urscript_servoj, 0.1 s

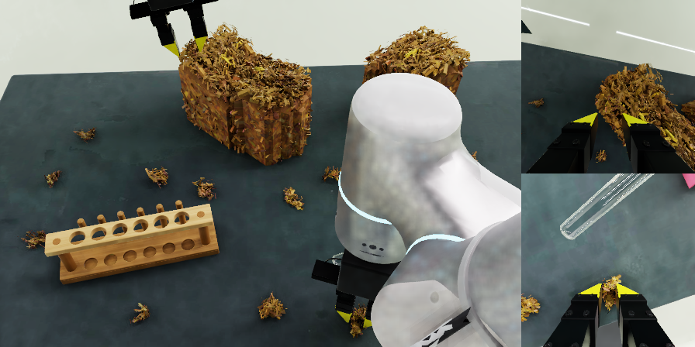R joints 65 -50 -34 137 -14 60 70, 411 -101 15, -1 -1 -100, -33 -95 1, 16. L joints -20 -62 22 49 22 20 -23, 821 156 184, 14 -10 -99, 16 -98 12, 30. Camera 90 17 692, 66 2 -75, 0 -100 -3
servoj([1.1311, -0.8718, -0.5945, 2.3919, -0.2485, 1.0495, 1.2295]) # right
rq_move(205) # right
servoj([-0.3413, -1.0738, 0.3832, 0.8473, 0.3926, 0.3431, -0.4005]) # left
rq_move(164) # left

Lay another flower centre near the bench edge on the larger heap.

servoj([1.1537, -0.8032, -0.5990, 2.3394, -0.2525, 0.9360, 1.1956]) # right
rq_move(255) # right
servoj([-0.4183, -0.8939, 0.3854, 1.1095, 0.4431, 0.4084, -0.3819]) # left
rq_move(98) # left
